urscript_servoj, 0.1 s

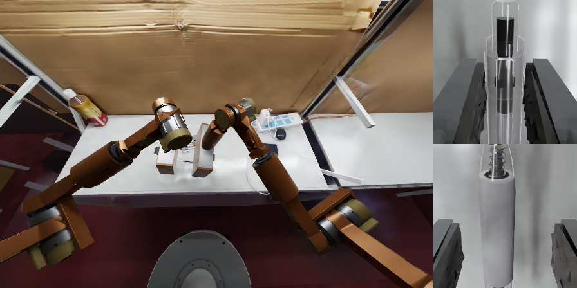R joints 148 -101 -103 -70 28 100 131, 535 15 63, 0 34 -94, -100 0 0, 26. L joints 31 110 -55 -70 -15 120 -150, 538 103 74, -1 21 -98, 100 0 0, 10. Base. Camera 346 -65 558, 48 0 -88, 3 -100 1
servoj([2.5838, -1.7623, -1.8051, -1.2270, 0.4817, 1.7392, 2.2897]) # right
rq_move(175) # right
servoj([0.5336, 1.9262, -0.9569, -1.2165, -0.2565, 2.1022, -2.6198]) # left
rq_move(223) # left
set_base([0.000, 0.000, 0.0000])

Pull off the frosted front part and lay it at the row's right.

servoj([2.5856, -1.7605, -1.8097, -1.2201, 0.4828, 1.7324, 2.2912]) # right
rq_move(176) # right
rq_move(235) # left
set_base([0.000, 0.000, 0.0002])
